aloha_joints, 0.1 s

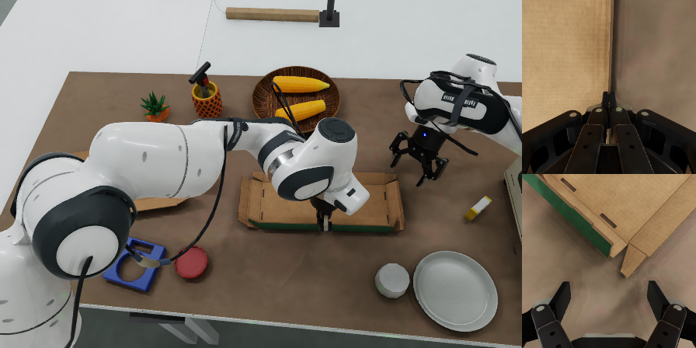R joints -8 32 13 -97 11 112 -133, 578 -268 19, -34 26 -90, 70 71 -6, 84. L joints -3 30 -49 -111 21 125 26, 411 -42 38, -9 1 -100, -99 -6 9, 3. Camera -4 16 949, 52 10 -85, 10 -99 -6
[-0.047, 0.523, -0.863, -1.941, 0.374, 2.187, 0.459, 0.04, -0.137, 0.560, 0.221, -1.695, 0.194, 1.949, -2.325, 0.96]

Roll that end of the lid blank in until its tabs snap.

[-0.047, 0.548, -0.855, -1.945, 0.376, 2.201, 0.464, 0.00, -0.166, 0.545, 0.238, -1.757, 0.245, 2.014, -2.381, 0.95]
